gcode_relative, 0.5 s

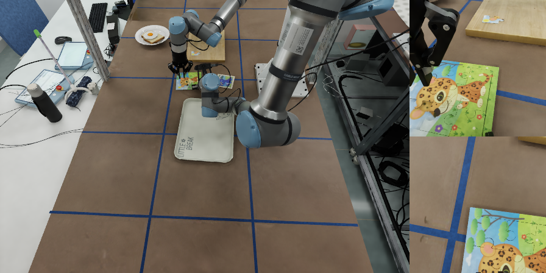R 545 22 46, 0 -1 -100, -98 -20 0, 22. L 432 76 19, 18 -67 -72, -97 -25 -1, 0. Camera 375 1115 984, 3 -59 -81, -100 -3 -1

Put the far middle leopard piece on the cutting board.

T1 G91 G1 X0.0 Y0.4 Z-7.4 A0.0 B0.0 C-0.7 S22.0
